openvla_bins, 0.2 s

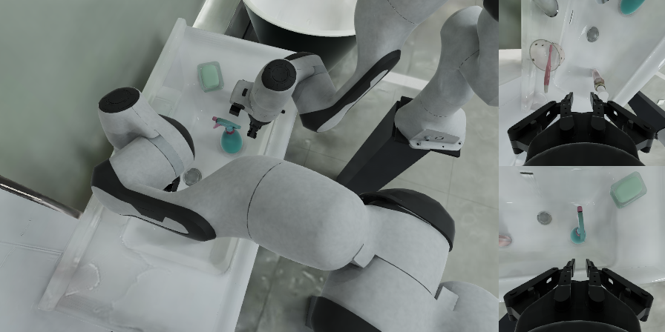R 17 -124 990, -14 19 97, 36 -91 23, 24. L -229 72 817, -4 56 83, 99 -6 9, 38. Camera 963, 0 -35 -94

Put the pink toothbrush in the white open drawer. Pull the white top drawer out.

165 141 125 143 118 124 1 89 118 124 127 120 132 114
